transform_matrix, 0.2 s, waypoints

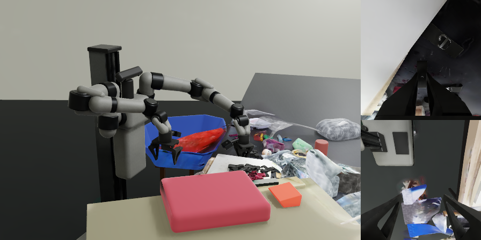R 344 -177 107, -1 1 -100, 100 1 -1, 89. L 570 174 12, -1 0 -100, -76 65 1, 17. Base. Camera 1113 -1477 841, -44 83 -34, 88 47 0
right matrix: -0.012 1.000 -0.006 0.344 1.000 0.012 0.009 -0.177 0.009 -0.006 -1.000 0.107; gripper: 0.089
left matrix: -0.646 -0.763 -0.012 0.570 -0.763 0.646 -0.001 0.174 0.009 0.009 -1.000 0.012; gripper: 0.017
base: 0.000 0.000 0.000

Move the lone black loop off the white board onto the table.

right matrix: -0.012 1.000 -0.007 0.343 1.000 0.012 0.009 -0.177 0.009 -0.007 -1.000 0.106
left matrix: -0.647 -0.762 -0.010 0.571 -0.762 0.647 -0.002 0.173 0.008 0.006 -1.000 0.012; gripper: 0.008
